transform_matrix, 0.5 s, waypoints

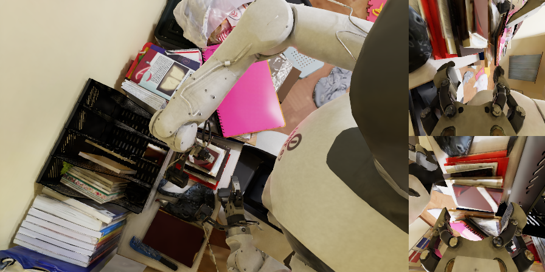R 298 73 105, -25 3 -97, 97 7 -25, 119. L 151 103 74, 58 -71 -41, -1 -51 86, 77. Camera 229 135 987, 8 -14 -99, -85 -52 0
right matrix: -0.062 0.965 -0.254 0.298 0.997 0.072 0.030 0.073 0.047 -0.252 -0.967 0.105; gripper: 0.119
left matrix: 0.817 -0.010 0.576 0.151 0.492 -0.508 -0.707 0.103 0.300 0.861 -0.410 0.074; gripper: 0.077

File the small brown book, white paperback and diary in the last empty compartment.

right matrix: -0.072 0.962 -0.264 0.297 0.996 0.082 0.028 0.075 0.049 -0.261 -0.964 0.102; gripper: 0.120
left matrix: 0.823 -0.014 0.568 0.157 0.489 -0.490 -0.722 0.097 0.288 0.872 -0.396 0.060; gripper: 0.078
